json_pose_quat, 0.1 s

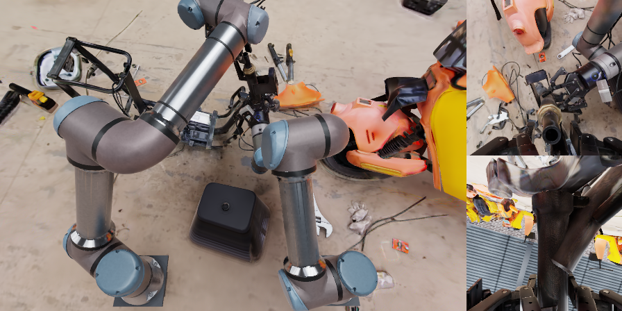R 682 -77 414, 99 8 8, -6 96 -27, 42. L 668 -21 612, 10 -27 -96, -87 45 -21, 48. Camera -91 31 1201, 51 -2 -86, 0 -100 2
{"right": {"position": [0.682, -0.077, 0.414], "rotation": [0.730, -0.121, 0.669, -0.073], "gripper": 0.042}, "left": {"position": [0.668, -0.021, 0.612], "rotation": [0.027, 0.507, -0.850, 0.140], "gripper": 0.048}}

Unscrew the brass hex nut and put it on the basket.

{"right": {"position": [0.682, -0.078, 0.414], "rotation": [0.729, -0.122, 0.669, -0.073], "gripper": 0.002}, "left": {"position": [0.673, -0.033, 0.571], "rotation": [0.028, 0.506, -0.851, 0.141]}}
